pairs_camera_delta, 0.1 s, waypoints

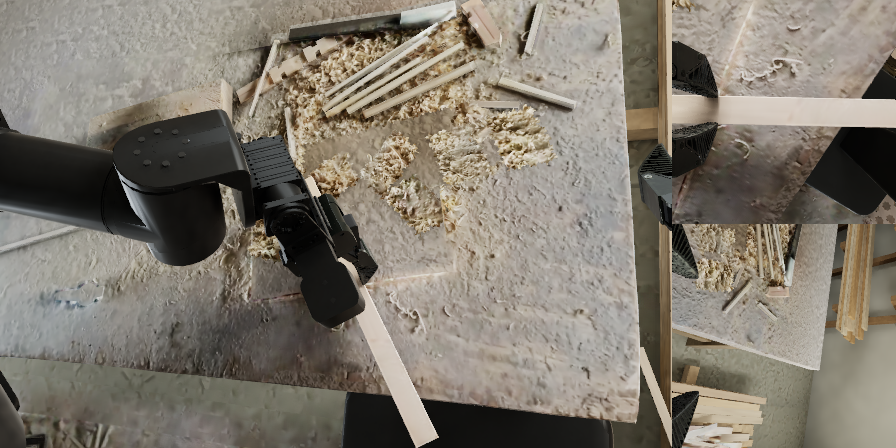R 314 -85 457, 7 -57 82, 91 -29 -28, 95. L 20 78 728, 31 46 83, -88 47 7, 25. Camera 715, -38 -28 -88

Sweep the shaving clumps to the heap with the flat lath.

L: position x=-61 y=+13 z=+22 rotation rx=+3.5 ry=+2.3 rz=+7.5 grip=-25
